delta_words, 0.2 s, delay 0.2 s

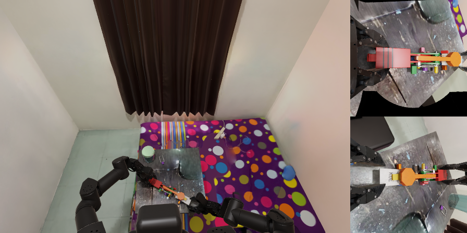R 133 1294 340, -59 74 33, 49 1 87, 43. L -129 1316 479, 52 82 -24, -45 2 -90, 48. Camera 1335, 2 76 65, 100 -2 0

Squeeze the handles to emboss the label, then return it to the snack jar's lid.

R right 2 down 4 near 2 tipnear 1 close 43 L left 2 down 10 near 2 tipleft 1 close 46
